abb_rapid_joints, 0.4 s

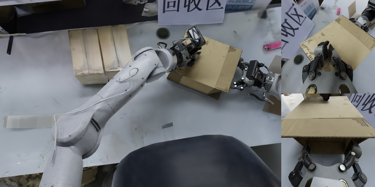R joints -44 -32 20 -45 -71 -51 -58, 452 -356 53, 47 84 -26, 87 -49 0, 116. L joints 22 -95 -16 -48 39 -19 -19, 519 -227 135, 30 -82 -49, -94 -34 0, 0. Camera 191 34 969, 22 -3 -97, -12 -99 0
T_ROB_R: MoveAbsJ [-43.7,-31.9,20.1,-45.3,-70.7,-51.4,-58.1], vmax, fine, tool0;
T_ROB_R: g_MoveTo 116.5;
T_ROB_L: MoveAbsJ [22.3,-95.3,-16.0,-48.2,38.8,-19.2,-19.1], vmax, fine, tool0;
T_ROB_L: g_MoveTo 0.0;

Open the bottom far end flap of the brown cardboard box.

T_ROB_R: MoveAbsJ [-41.8,-33.9,19.2,-41.3,-73.0,-52.6,-60.4], vmax, fine, tool0;
T_ROB_R: g_MoveTo 117.4;
T_ROB_L: MoveAbsJ [22.4,-95.3,-15.9,-48.0,38.8,-19.2,-19.5], vmax, fine, tool0;
T_ROB_L: g_MoveTo 0.1;
